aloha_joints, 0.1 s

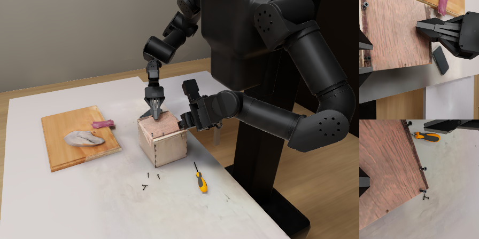R joints 29 -52 13 -138 -6 39 34, 237 -145 165, 23 60 -76, 93 -36 0, 0. L joints 2 49 -49 -138 0 40 -39, 176 -6 186, -4 -74 -67, -100 4 1, 23. Camera 597 752 749, -39 -75 -53, -89 47 0
[0.034, 0.860, -0.852, -2.416, -0.004, 0.692, -0.674, 0.22, 0.507, -0.904, 0.221, -2.410, -0.107, 0.685, 0.598, 0.00]

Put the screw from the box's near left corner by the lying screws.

[0.022, 0.831, -0.877, -2.389, -0.024, 0.693, -0.672, 0.22, 0.503, -0.901, 0.228, -2.402, -0.103, 0.682, 0.595, 0.00]
